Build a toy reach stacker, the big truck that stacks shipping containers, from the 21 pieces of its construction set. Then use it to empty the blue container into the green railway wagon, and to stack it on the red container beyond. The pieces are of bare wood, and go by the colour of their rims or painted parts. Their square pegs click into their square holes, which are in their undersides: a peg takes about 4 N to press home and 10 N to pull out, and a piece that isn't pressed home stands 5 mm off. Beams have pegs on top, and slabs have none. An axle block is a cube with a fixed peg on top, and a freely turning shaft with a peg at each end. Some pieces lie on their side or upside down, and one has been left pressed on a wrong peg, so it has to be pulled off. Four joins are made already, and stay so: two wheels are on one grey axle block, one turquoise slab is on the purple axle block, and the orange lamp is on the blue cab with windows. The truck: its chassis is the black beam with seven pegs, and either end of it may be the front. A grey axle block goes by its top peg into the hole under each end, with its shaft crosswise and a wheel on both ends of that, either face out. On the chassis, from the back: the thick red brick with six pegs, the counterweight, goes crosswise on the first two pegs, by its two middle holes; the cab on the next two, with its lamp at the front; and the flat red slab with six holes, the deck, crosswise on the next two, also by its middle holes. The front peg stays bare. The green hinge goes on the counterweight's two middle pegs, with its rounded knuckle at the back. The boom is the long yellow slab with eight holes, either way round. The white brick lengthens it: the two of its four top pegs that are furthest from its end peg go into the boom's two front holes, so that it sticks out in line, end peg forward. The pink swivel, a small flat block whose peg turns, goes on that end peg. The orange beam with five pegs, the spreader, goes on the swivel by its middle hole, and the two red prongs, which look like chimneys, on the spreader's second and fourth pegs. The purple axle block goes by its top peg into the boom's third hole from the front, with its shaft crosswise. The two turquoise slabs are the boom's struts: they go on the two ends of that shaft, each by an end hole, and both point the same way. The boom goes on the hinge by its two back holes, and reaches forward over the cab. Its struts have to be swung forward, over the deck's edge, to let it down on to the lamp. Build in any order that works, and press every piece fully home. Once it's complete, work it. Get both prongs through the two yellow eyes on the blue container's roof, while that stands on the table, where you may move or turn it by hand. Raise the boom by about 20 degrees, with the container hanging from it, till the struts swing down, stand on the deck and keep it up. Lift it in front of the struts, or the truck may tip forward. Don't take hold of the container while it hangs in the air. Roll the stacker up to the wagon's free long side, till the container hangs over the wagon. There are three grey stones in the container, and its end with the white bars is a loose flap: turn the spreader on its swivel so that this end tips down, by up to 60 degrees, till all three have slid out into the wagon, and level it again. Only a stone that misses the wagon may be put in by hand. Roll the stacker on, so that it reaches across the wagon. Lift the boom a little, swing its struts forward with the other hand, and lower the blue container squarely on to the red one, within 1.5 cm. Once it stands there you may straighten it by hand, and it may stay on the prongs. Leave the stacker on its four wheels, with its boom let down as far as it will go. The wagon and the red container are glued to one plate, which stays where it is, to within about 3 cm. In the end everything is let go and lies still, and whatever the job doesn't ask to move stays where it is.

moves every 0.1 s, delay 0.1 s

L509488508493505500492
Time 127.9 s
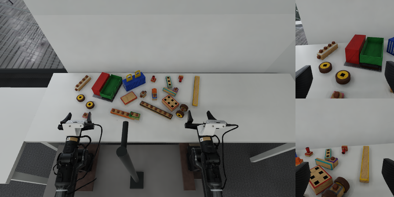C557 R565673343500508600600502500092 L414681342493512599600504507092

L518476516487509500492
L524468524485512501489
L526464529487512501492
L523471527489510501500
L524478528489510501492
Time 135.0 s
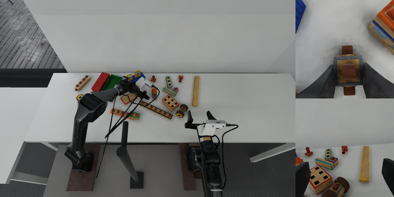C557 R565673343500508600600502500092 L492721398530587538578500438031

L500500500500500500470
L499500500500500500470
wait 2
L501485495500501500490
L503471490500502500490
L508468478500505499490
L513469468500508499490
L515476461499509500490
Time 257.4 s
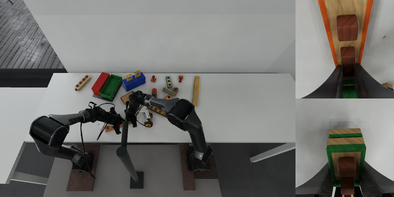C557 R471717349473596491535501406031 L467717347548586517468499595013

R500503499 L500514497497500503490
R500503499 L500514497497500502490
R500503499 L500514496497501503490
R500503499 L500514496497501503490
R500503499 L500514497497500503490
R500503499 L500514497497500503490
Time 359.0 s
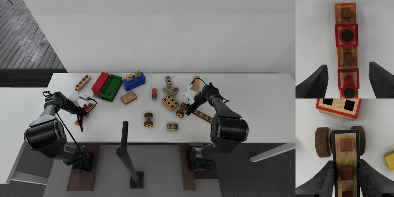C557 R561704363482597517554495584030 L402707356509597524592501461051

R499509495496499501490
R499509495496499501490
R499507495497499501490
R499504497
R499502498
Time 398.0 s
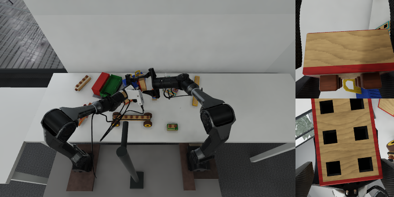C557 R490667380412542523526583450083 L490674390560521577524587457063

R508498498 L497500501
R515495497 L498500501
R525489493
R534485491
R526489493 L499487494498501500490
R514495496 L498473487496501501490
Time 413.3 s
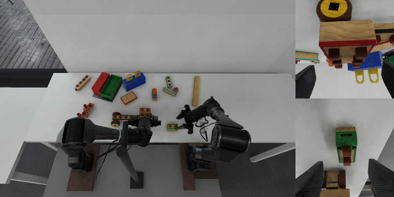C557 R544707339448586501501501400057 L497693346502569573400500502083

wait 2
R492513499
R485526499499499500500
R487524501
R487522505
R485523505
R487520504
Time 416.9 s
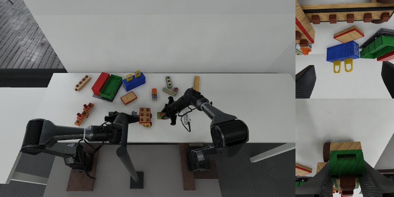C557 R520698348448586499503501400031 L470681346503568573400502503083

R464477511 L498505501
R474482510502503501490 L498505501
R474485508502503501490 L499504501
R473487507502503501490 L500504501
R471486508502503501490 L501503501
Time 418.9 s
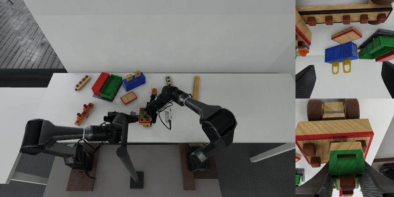C557 R497695348450587496502496400031 L469682346502569573400501502083

R496491509504503502490
R497493506503502502490
R499495503
R500496502
R500497501
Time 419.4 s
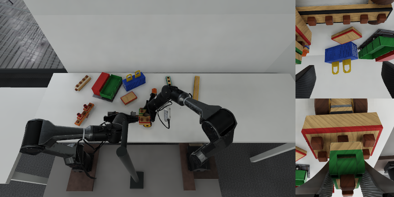C557 R496693350449586499500499400031 L469682346502569573400501502083

R500497501
hold
hold
hold
hold
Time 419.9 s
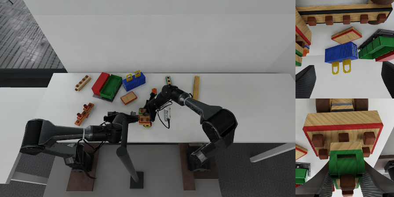C557 R496693350448586500500500400031 L469682346502569573400501502083

hold
R500503501
R501506501500500499490
R501508501
R501509500
R501511499
R502512498
R502512498
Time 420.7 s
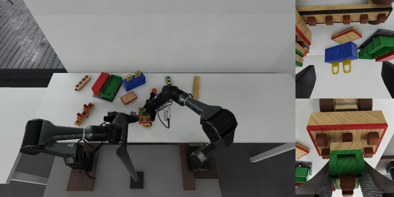C557 R496693351448585502500502400031 L469682346502569573400501502083

R501511498
R501509498
R501508497
R501508497
R501508497
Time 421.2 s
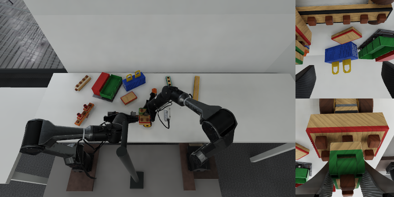C557 R496694351448586501500502400031 L469682346502569573400501502083

R501507498
R501504499
R500502499
hold
hold
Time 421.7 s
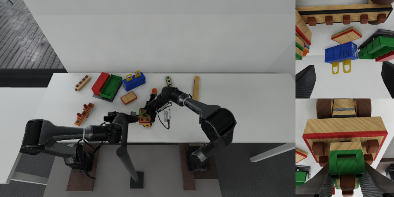C557 R496696350449586500500500400031 L469682346502569573400501502083

R502506499499500498490
R503512498499499497490
R505516496498499496490
R507520494497498495490
R509524493496498494490
R511527491495497493490
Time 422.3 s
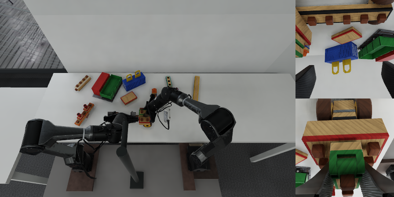C557 R496697350449586500500500400031 L469682346502569573400501502083

R511525491495498493490
R510523491495498493490
R510521491495498494490
R510521491495498494490
R506513494497499496490
R503506497499499498490
R501501499500500499490
R500497500501500501490
R500498500
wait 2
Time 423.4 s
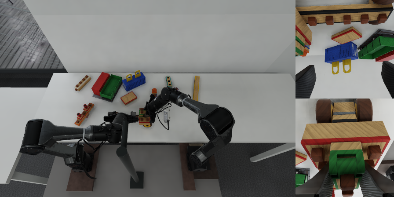C557 R496698350449586500500500400031 L469682346502569573400501502083

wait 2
R501499500500500500514 L499503505498494496500
R501499500500500500508 L499506511495488491500
R500499500500500500505 L499509514493484487500
L500510514492482485500
R504492500 L501510514492482484500
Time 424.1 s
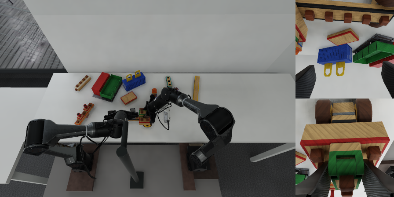C557 R496698350449586500501500400038 L468684351498573569401510486083

R508485499 L501510514492482483500
R514475499 L502509513492482483500
R520468500 L502509513492482482500
R516475501 L503509513492482482500
R509487501 L504509513492482482500
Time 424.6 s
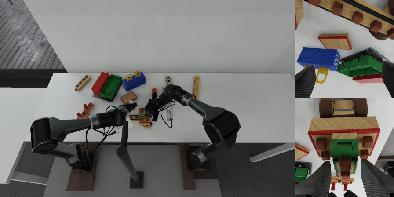C557 R500689350448585501501501400038 L466689358495580560412525459083

R504496501 L506508513492482481500
R503498502 L506508513492482481500
R502498502 L506507513492482480500
R502498503 L507507513493482480500
R502498503 L508506513493482479500
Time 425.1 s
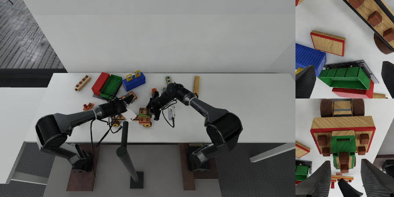C557 R501688350448586500500501400038 L464693364495586550432534435083

R501499501 L510505514493482479500
L510504514493481478500
L511503515494481478500
L511502515495481478500
L512501516495481478500
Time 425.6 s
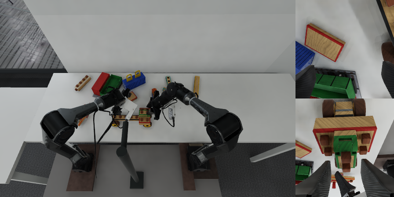C557 R501688350449586501500501400038 L463698370500592540459536416083

L513501516495481477500
L513500517495480477500
L514499518496480476500
L514497518497480476500
L515496519497479476500
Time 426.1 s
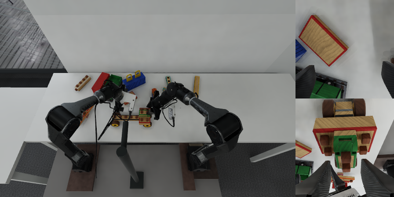C557 R501688350449586501500501400038 L462704375508595531489532406083

L515495520497479477500
L515495521497478477500
L514494522498478476500
L514493523498478476500
L515492523498477476500
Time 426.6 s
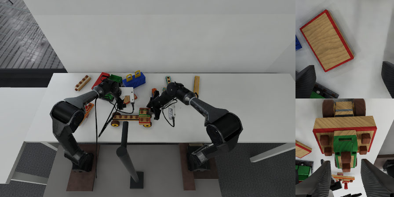C557 R501688350449586501500501400038 L462709380519595525520521404083

L514488519501483481500
L514486518502484482500
L514485518502484483500
L514485519501484483500
L513484517503487485500
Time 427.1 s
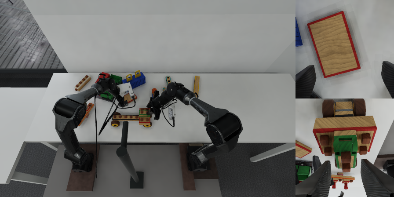C557 R501688350449586501500501400038 L463712384527594522539511408083

L512483516503487486500
L512483516503487486500
L512484517503486485500
L512483518503485484500
L512482517503487486500
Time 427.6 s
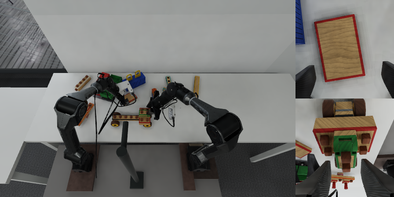C557 R501688350449586501500501400038 L463714386532592522549504413083

L511480514504490489500
L511479512505492491500
L512479511506493491500
L512479510506494491500
L512479510506494491500
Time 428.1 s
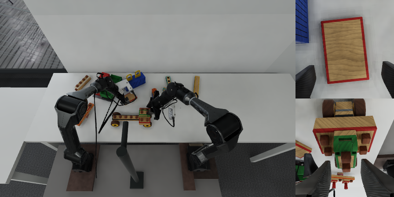C557 R501688350449586501500501400038 L464714388533591523554502416083

L510481508505495493500
L507485505504497495500
L504490502502498497500
L503495501
L501498500
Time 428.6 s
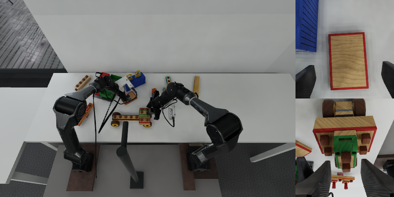C557 R501688350449586501500501400038 L466709390538588529558502418083

hold
hold
L507512505
L514525510
L513523509
L512526509
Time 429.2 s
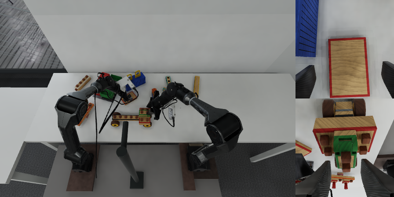C557 R501688350449586501500501400038 L469714392538588529559502419083

L512526509
L510522509
L507517506
L504509503
L502505502
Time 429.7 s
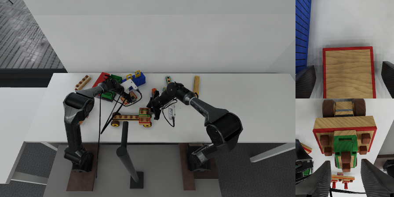C557 R501688350449586501500501400038 L472721394538588529559501419083

L501503501
L501503501
L501503501
L501503500
L500502500500501500460
L500501500501501500460
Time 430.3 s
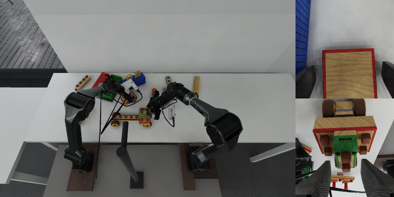C557 R501688350449586501500501400038 L472722394538588529558501419068

L500501500500500500460
L499501500500500500460
L499501499500500500460
L499501499500500500460
hold
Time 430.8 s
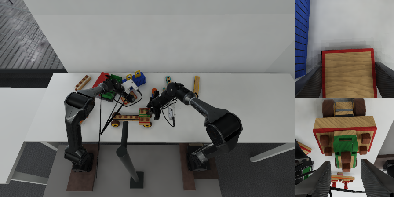C557 R501688350449586501500501400038 L473722395538588529558502418063

hold
L499487496499498500490
L499473492498497501490
L500466478496491502490
L501464464494486504490
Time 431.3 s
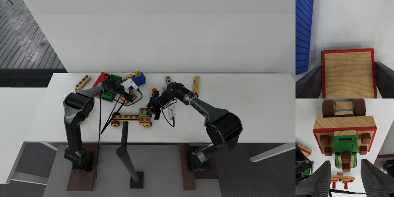C557 R501688350449586501500501400038 L472717393536589530562501421063

L501469457492483504490
L499475456491482505490
L497483468494486504490
L495484469495485504490
L494484467496483505490
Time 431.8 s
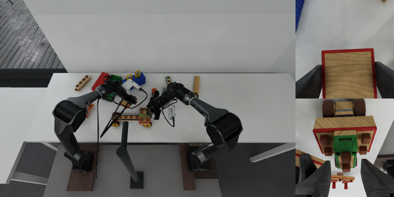C557 R501688350449586501500501400038 L473706377526592528577498437063

L492485465497479504490
L490486466499478504490
L487491471502477503490
L486494476504478502490
L484497481506478502490
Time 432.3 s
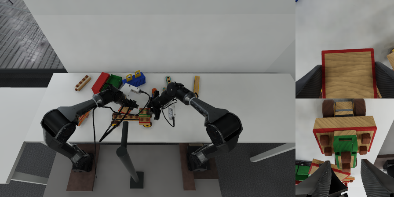C557 R501688350449586501500501400038 L472700363514593533593498463063

L483498484507479502490
L484499487508480501490
L485500490508483502490
L487501494507486503490
L489504498506491504490
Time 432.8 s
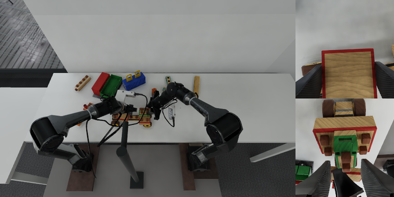C557 R501688350449586501500501400038 L468698355507590542599497490063

L490507501505494505490
L490509502504496505490
L492510503504498505490
L493510504504499505490
L495508505504500505490
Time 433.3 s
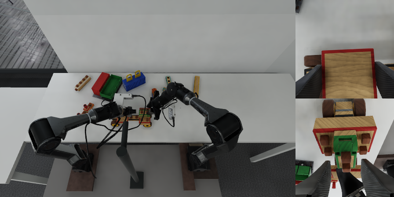C557 R501688350449586501500501400038 L466701353503589545600497499063

L495505506504501505490
L496504506503501505490
L496504506503502506490
L496503506503502506490
L495503506503503506490
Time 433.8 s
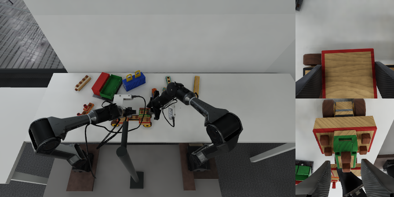C557 R501688350449586501500501400038 L466701353502589546600497500063

L495504505502502505490
L496504503501501504490
L497503502
L498501501
hold
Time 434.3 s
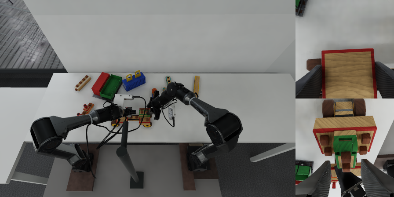C557 R501688350449586501500501400038 L465702354500588548600501498063

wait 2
L499503500
L499506501
L499507501
L500506501
L501505501
L501504501
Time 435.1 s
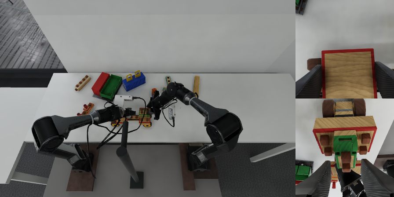C557 R501688350449586501500501400038 L464704354498588548600503498063

L501504501
L500503500
L500503500
L500502500
L500502500
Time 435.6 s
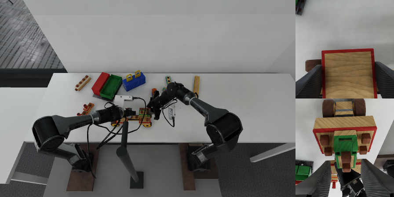C557 R501688350449586501500501400038 L465705355499588548600502498063

hold
hold
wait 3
L498506498498500501490
L497512497497499502490
L494517494496499503490
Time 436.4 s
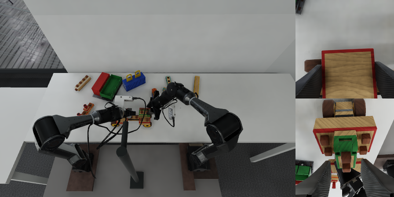C557 R501688350449586501500501400038 L465706355499588548600502499063

L492521492495498505490
L489525489494498506490
L486527487493498507490
L487523488493498507490
L486523488493498507490
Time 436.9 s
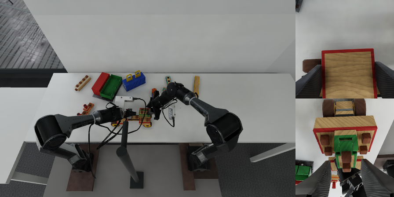C557 R501688350449586501500501400038 L465707355499588547600502499063

L486522488493498507490
L487522488493498506490
L491514492496499504490
L495506497499500502490
L498502499500500501490
L500498501501501500490
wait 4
R502500508504493497500 L499499500500501500521
R503499515508487494500 L500499500500500500521
R504499520511482492500 L500499500500500500517
R506501522511481491500 L501498500
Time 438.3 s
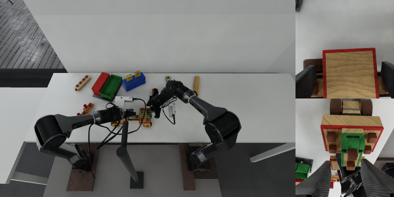C557 R501687354452588501511507401038 L465708355499588547600502499083

R507501523512481491500 L501491496
R508500524512481491500 L501485492
R508500524512480491500 L501474485
R508500524512480491500 L500466480
R508501524512480491500 L500474485
